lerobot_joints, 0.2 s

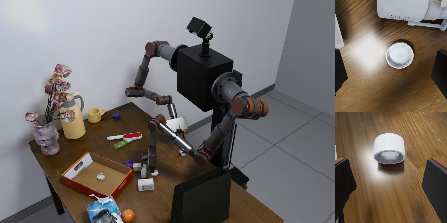R joints -78 76 17 -118 7 63 13, 223 -1 73, 14 69 -71, 98 -20 0, 56. L joints -108 -106 137 -95 -2 115 -35, 493 106 83, 5 -1 -100, -46 -89 -1, 72. Torso joints 552. Base. Head 0 50. Camera 1069 1199 1307, -44 -70 -56, -85 53 0
{"right_j1.pos": -78.1, "right_j2.pos": 76.4, "right_j3.pos": 16.8, "right_j4.pos": -118.3, "right_j5.pos": 6.9, "right_j6.pos": 62.5, "right_j7.pos": 13.0, "right_grip.pos": 78, "left_j1.pos": -108.0, "left_j2.pos": -105.6, "left_j3.pos": 137.3, "left_j4.pos": -94.9, "left_j5.pos": -2.0, "left_j6.pos": 115.0, "left_j7.pos": -35.2, "left_grip.pos": 100, "t1.pos": 552.0, "forward.pos": 0.0, "left.pos": 0.0, "turn_left.pos": 0.0, "pan.pos": 0.0, "tilt.pos": 49.9}

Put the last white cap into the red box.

{"right_j1.pos": -78.1, "right_j2.pos": 76.4, "right_j3.pos": 16.8, "right_j4.pos": -118.3, "right_j5.pos": 6.9, "right_j6.pos": 62.5, "right_j7.pos": 13.0, "right_grip.pos": 77, "left_j1.pos": -106.8, "left_j2.pos": -105.2, "left_j3.pos": 139.1, "left_j4.pos": -92.5, "left_j5.pos": -4.2, "left_j6.pos": 113.4, "left_j7.pos": -36.2, "left_grip.pos": 100, "t1.pos": 552.0, "forward.pos": 0.0, "left.pos": 0.0, "turn_left.pos": 0.0, "pan.pos": 0.0, "tilt.pos": 49.8}
